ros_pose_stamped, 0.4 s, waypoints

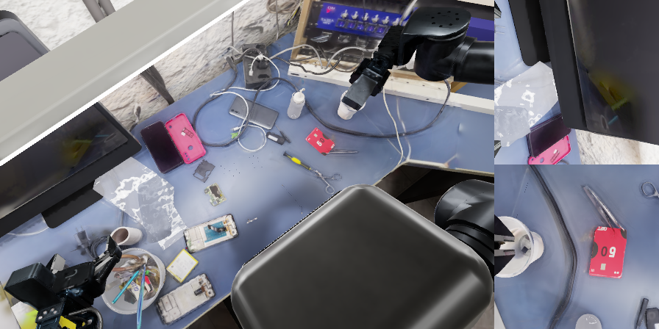R 312 -461 121, -2 0 -100, 95 31 -2, 8. L 360 318 222, 79 -24 -57, -28 -96 2, 107. Camera 162 33 853, 22 -15 -96, -58 -82 0
right_pose: {position: {x: 0.3119, y: -0.4612, z: 0.1212}, orientation: {x: -0.586, y: -0.810, z: 0.006, w: 0.008}}
right_gripper: {position: 0.0084}
left_pose: {position: {x: 0.3603, y: 0.3177, z: 0.2217}, orientation: {x: 0.877, y: -0.121, z: 0.458, w: 0.077}}
left_gripper: {position: 0.1066}

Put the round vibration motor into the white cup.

right_pose: {position: {x: 0.3147, y: -0.4710, z: 0.1237}, orientation: {x: -0.587, y: -0.810, z: 0.004, w: 0.003}}
right_gripper: {position: 0.0000}
